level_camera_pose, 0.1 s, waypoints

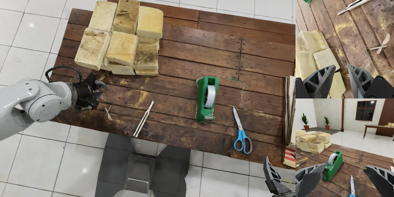R 389 509 -64, -21 26 94, 97 -3 23, 79. L -176 625 179, 40 85 34, -51 52 -69, 23. Camera 763, 0 98 22, 100 0 0
R597627234479526594597497523079 L456656295540585534449552431023

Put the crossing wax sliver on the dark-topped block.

L465662289520596521481525405017
